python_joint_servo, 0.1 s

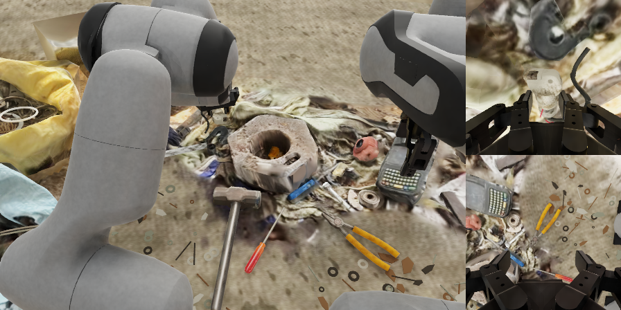R joints 1 -40 -1 -153 -1 113 45, 337 -211 314, 2 -1 -100, -100 0 -2, 85. L joints -8 42 7 -106 -13 164 123, 705 207 23, 29 0 -96, -33 94 -10, 34. Camera -196 -8 850, 66 12 -74, 18 -98 0
right.servo_j([0.010, -0.703, -0.013, -2.663, -0.014, 1.974, 0.794])
right.gripper.move(0.085)
left.servo_j([-0.136, 0.735, 0.114, -1.842, -0.220, 2.864, 2.148])
left.gripper.move(0.034)

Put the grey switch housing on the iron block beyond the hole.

left.servo_j([-0.138, 0.719, 0.119, -1.845, -0.218, 2.850, 2.147])
left.gripper.move(0.000)
